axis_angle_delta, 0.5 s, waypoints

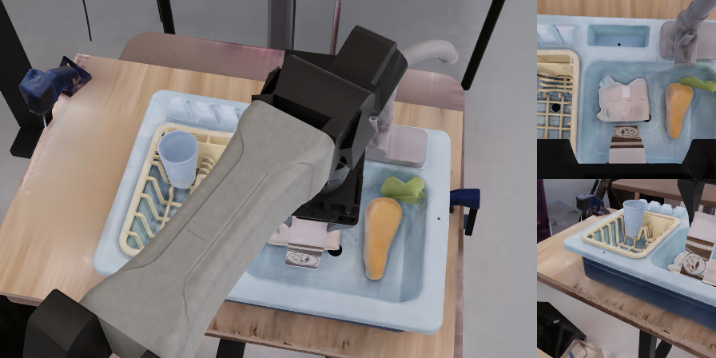R 342 -121 151, 34 5 -94, 6 -100 -3, 35. Camera 8 -143 786, 51 10 -85, 19 -98 0

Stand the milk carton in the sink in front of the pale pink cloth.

position: -0.6 0.1 -0.8; rotation: -0.20 0.86 -0.47 6.5; gripper: 2.9
